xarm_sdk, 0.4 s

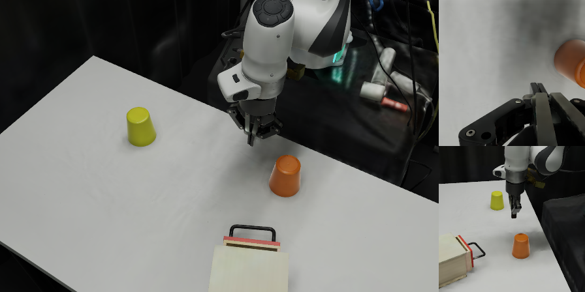R 422 36 136, 2 -2 -100, -10 99 -2, 1. Camera 1024 324 933, -53 -33 -78, -53 85 0
arm.set_servo_cartesian([422.3, 36.3, 136.3, -178.8, 0.9, -174.3])
arm.set_gripper_position(8)

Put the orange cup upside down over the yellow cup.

arm.set_servo_cartesian([411.2, 87.6, 127.8, -179.5, 0.0, -174.4])
arm.set_gripper_position(549)
